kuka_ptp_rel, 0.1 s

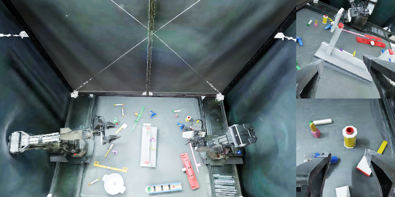R joints 6 -4 71 107 -64 -23, 165 -305 65, 86 4 -50, 3 -100 -4, 53. L joints 15 -49 69 27 -9 -45, 64 176 227, 18 -96 -23, -91 -25 33, 63. Camera -219 19 1244, 45 -2 -89, 1 -100 2

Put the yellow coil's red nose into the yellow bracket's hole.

R: PTP_REL {A1 -0.11, A2 0.18, A3 0.04, A4 -0.06, A5 0.29, A6 0.07}
R: GRIP(51.8)
